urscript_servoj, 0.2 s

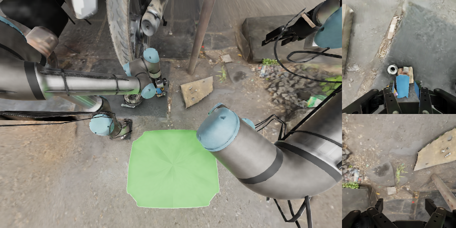R joints 46 -127 108 -93 -71 -42, 373 -468 413, 48 0 -88, -3 100 -2, 88. L joints 31 -88 126 -128 -90 -82, 332 122 72, 0 1 -100, -40 92 0, 48. Camera -110 6 744, 32 1 -95, 3 -100 -1
servoj([0.8021, -2.2098, 1.8896, -1.6301, -1.2340, -0.7330]) # right
rq_move(0) # right
servoj([0.5422, -1.5417, 2.2031, -2.2312, -1.5699, -1.4346]) # left
rq_move(115) # left

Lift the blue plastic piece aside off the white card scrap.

servoj([0.5411, -1.4768, 2.2417, -2.3339, -1.5700, -1.4354]) # left
rq_move(113) # left
